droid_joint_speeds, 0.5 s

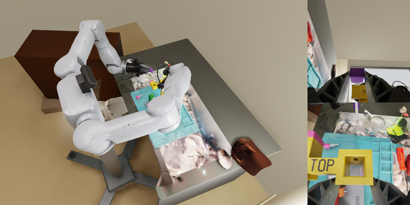R joints 19 -74 -32 -74 75 26 47, 464 74 213, -2 50 -87, 100 3 0, 36. L joints 161 41 -87 -97 177 9 -82, 446 251 198, 77 -63 5, 0 8 100, 19. Camera 68 -577 1118, 26 51 -82, 89 -45 0

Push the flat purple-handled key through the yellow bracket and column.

[0.00, 0.00, 0.00, 0.00, 0.00, 0.00, 0.00, 0.76, 0.29, 0.23, -0.15, 0.15, -0.11, -0.12, -0.04, 0.95]
